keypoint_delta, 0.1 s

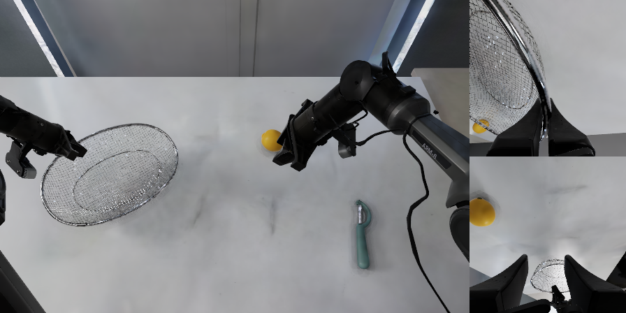R 97 534 387, -47 88 5, -24 -7 -97, 46. L -369 620 450, 37 91 21, -75 15 65, 6. Camera 714, 0 82 57, 100 0 0

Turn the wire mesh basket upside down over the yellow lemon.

R500500500501500505499499496 L540472490507498495495501500
